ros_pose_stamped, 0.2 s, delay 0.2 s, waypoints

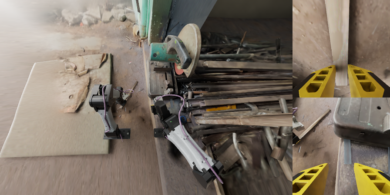R 209 -118 246, 62 13 -77, 21 -98 0, 45. L 291 205 19, -3 1 -100, -47 -88 1, 21. Camera 39 -5 886, 35 -5 -94, -2 -100 4
right_pose: {position: {x: 0.2089, y: -0.1175, z: 0.2459}, orientation: {x: -0.936, y: -0.098, z: -0.337, w: 0.035}}
right_gripper: {position: 0.0455}
left_pose: {position: {x: 0.2905, y: 0.2054, z: 0.0191}, orientation: {x: 0.971, y: -0.240, z: -0.014, w: 0.000}}
left_gripper: {position: 0.0211}

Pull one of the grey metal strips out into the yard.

right_pose: {position: {x: 0.2089, y: -0.1176, z: 0.2458}, orientation: {x: -0.938, y: -0.093, z: -0.333, w: 0.032}}
right_gripper: {position: 0.0445}
left_pose: {position: {x: 0.2908, y: 0.2443, z: 0.0616}, orientation: {x: 0.943, y: -0.333, z: -0.001, w: -0.002}}
left_gripper: {position: 0.0000}
